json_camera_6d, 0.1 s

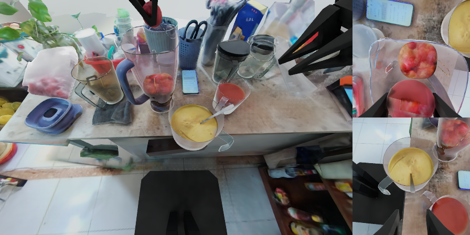R 206 -97 199, -70 43 57, -11 -85 51, 28. L -54 -217 233, 16 42 89, 18 88 -45, 45. Base. Camera 381, 0 -50 -86
{"right": {"position": [0.206, -0.097, 0.199], "rotation": [-0.707, -0.292, -0.643, -0.108, -0.855, 0.507], "gripper": 0.028}, "left": {"position": [-0.054, -0.217, 0.233], "rotation": [0.970, -0.236, -0.068, 0.181, 0.875, -0.448], "gripper": 0.045}, "base": [0.000, 0.000, 0.000]}

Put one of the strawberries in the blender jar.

{"right": {"position": [0.206, -0.097, 0.199], "rotation": [-0.707, -0.292, -0.644, -0.109, -0.855, 0.507], "gripper": 0.030}, "left": {"position": [-0.050, -0.202, 0.250], "rotation": [0.973, -0.220, -0.074, 0.164, 0.877, -0.452], "gripper": 0.045}, "base": [0.000, 0.000, 0.000]}
